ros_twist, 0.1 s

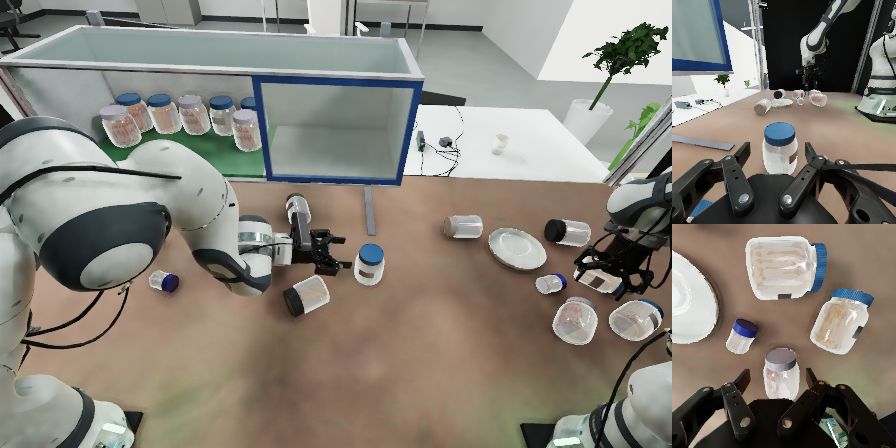R 350 -682 115, -21 11 -97, -66 -75 6, 88. L 440 -12 128, 19 -95 -25, -98 -20 0, 87. Camera -144 34 822, 71 -1 -71, 2 -100 3

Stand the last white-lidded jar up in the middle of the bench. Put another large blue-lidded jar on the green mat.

right_twist: {linear: {x: 0.000, y: 0.000, z: 0.000}, angular: {x: 0.00, y: 0.00, z: 0.00}}
right_gripper: {position: 0.088}
left_twist: {linear: {x: -0.007, y: -0.003, z: -0.001}, angular: {x: 0.00, y: 0.00, z: 0.00}}
left_gripper: {position: 0.088}
